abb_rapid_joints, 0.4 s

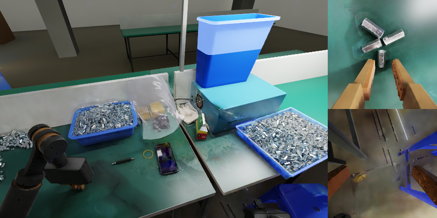R joints 117 -89 74 77 -9 -51 -158, 512 -420 -257, 52 -1 -85, -2 -100 0, 72. L joints -136 -95 120 -112 -11 134 -33, 519 319 19, 0 0 -100, -7 -100 0, 19. Base. Camera 224 -1 590, 80 -1 -60, -3 -100 -2
T_ROB_R: MoveAbsJ [117.3,-89.5,74.2,77.3,-9.4,-51.4,-158.5], vmax, fine, tool0;
T_ROB_R: g_MoveTo 72.0;
T_ROB_L: MoveAbsJ [-136.1,-95.0,120.4,-112.2,-10.7,134.2,-33.3], vmax, fine, tool0;
T_ROB_L: g_MoveTo 19.4;
Set_base [0.0,0.0,0.0];

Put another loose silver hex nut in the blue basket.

T_ROB_L: MoveAbsJ [-135.3,-94.6,120.4,-112.1,-10.3,133.3,-33.3], vmax, fine, tool0;
T_ROB_L: g_MoveTo 0.0;
